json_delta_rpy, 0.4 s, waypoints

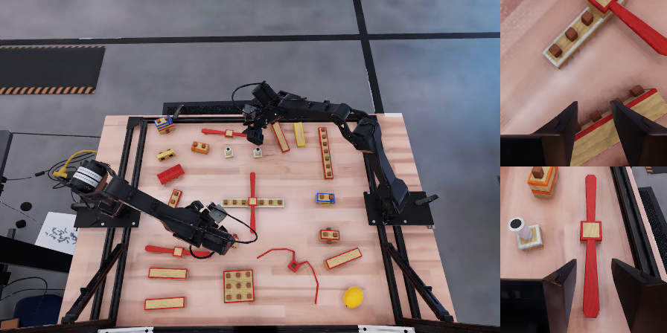R 305 28 61, 8 63 -77, 99 -12 0, 32. L -69 120 69, 33 -27 -90, -72 -69 -5, 32. Camera -301 15 1024, 42 0 -91, -1 -100 0

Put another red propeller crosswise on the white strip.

{"right": {"position": {"x": 0.1, "y": 0.1, "z": 0.1}, "rotation": {"roll": 0.1, "pitch": 0.0, "yaw": 0.0}, "grip": 0.40}, "left": {"position": {"x": -43.6, "y": 71.6, "z": 3.1}, "rotation": {"roll": 2.1, "pitch": 2.9, "yaw": -28.7}, "grip": 0.39}}
